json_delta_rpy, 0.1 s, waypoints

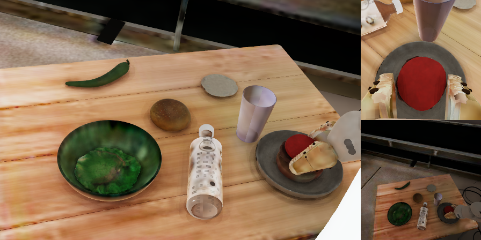R 472 -249 47, 42 45 -79, 73 -69 0, 92. Camera -110 220 704, 71 -24 -67, -20 -97 13

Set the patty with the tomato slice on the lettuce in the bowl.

{"arm": {"position": {"x": 0.1, "y": -0.2, "z": 11.4}, "rotation": {"roll": -0.1, "pitch": 0.0, "yaw": -0.5}, "grip": 0.53}}
